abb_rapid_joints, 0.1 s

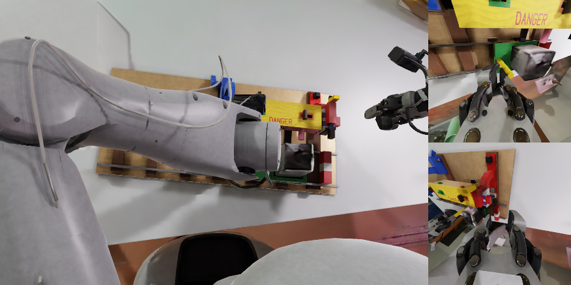R joints 48 -45 -77 -99 63 4 37, 387 -277 160, 4 37 -93, -9 -92 -37, 34. L joints -11 -69 33 -112 -74 40 6, 304 -11 118, 13 -32 -94, -9 -95 31, 0. Camera 155 195 868, 23 -14 -96, -3 -99 14
T_ROB_R: MoveAbsJ [47.6,-44.8,-77.0,-99.5,63.4,4.0,36.7], vmax, fine, tool0;
T_ROB_R: g_MoveTo 34.5;
T_ROB_L: MoveAbsJ [-10.8,-68.8,32.8,-111.7,-74.5,39.7,6.2], vmax, fine, tool0;
T_ROB_L: g_MoveTo 0.0;

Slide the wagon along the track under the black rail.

T_ROB_R: g_MoveTo 35.4;
T_ROB_L: MoveAbsJ [-11.2,-72.2,32.6,-110.2,-76.9,39.6,7.6], vmax, fine, tool0;
